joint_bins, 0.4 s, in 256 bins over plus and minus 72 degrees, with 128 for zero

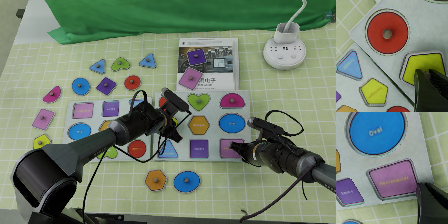R joints 38 89 -35 -3 23 59, 228 -131 23, 25 17 -95, -29 -93 -24, 5. L joints -37 99 -57 15 38 -5, 307 111 56, 30 -7 -95, -64 -76 -15, 12. Camera 1 -5 837, 41 13 -90, 6 -99 -12

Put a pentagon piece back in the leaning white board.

128 128 128 128 128 128 11 128 130 130 131 124 126 20
